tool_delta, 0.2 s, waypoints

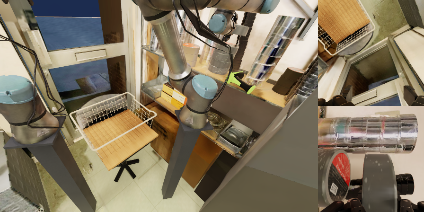R 462 94 937, 64 11 76, 7 -99 8, 51. L -601 73 739, -8 88 46, -98 2 -20, 88. Camera 395, 6 61 79, 100 -10 0

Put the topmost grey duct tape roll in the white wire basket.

R500502500500500500460
